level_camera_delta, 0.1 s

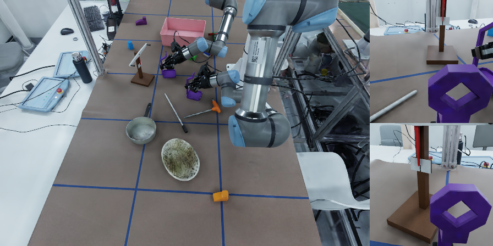R -150 946 1152, -85 52 -6, -7 0 100, 14. L 16 947 973, -81 51 29, 33 0 94, 15. Camera 1015, 0 81 59, 100 0 0

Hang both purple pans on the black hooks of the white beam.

R481472511500514500486 L472474502500500500485
